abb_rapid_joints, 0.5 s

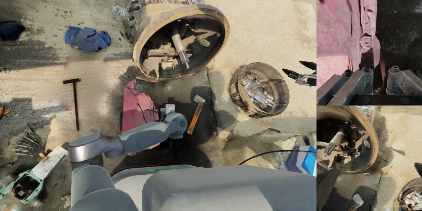R joints -133 28 103 113 64 -35 -33, 419 -456 549, 75 30 -59, 37 -93 0, 101. L joints 41 -75 48 -84 -101 15 -72, 271 -36 54, 14 0 -99, 1 -100 0, 9. Camera 150 196 1028, 22 -23 -95, -6 -97 22
T_ROB_R: MoveAbsJ [-133.0,28.4,103.0,113.0,64.2,-35.1,-32.9], vmax, fine, tool0;
T_ROB_R: g_MoveTo 101.4;
T_ROB_L: MoveAbsJ [41.3,-75.3,47.9,-83.9,-101.2,15.1,-72.5], vmax, fine, tool0;
T_ROB_L: g_MoveTo 9.2;

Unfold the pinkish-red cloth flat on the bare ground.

T_ROB_L: MoveAbsJ [40.6,-78.0,48.6,-81.0,-101.4,15.3,-74.1], vmax, fine, tool0;
T_ROB_L: g_MoveTo 0.0;
